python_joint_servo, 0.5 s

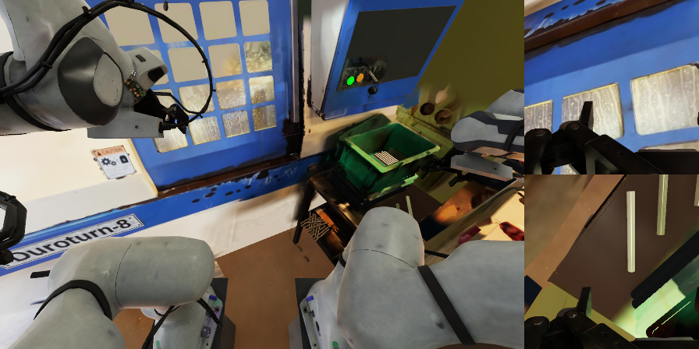R joints 58 -44 -102 -118 -50 121 4, 370 -655 165, 4 -1 -100, 39 92 0, 88. L joints 1 -62 9 -160 5 126 4, 349 262 399, 46 -2 -89, 0 100 -2, 88. Camera -107 -4 700, 69 0 -72, 0 -100 0
right.servo_j([1.018, -0.775, -1.779, -2.067, -0.878, 2.105, 0.065])
right.gripper.move(0.088)
left.servo_j([0.017, -1.085, 0.151, -2.795, 0.080, 2.197, 0.064])
left.gripper.move(0.088)

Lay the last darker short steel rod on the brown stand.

right.servo_j([0.989, -0.746, -1.746, -2.093, -0.849, 2.063, 0.028])
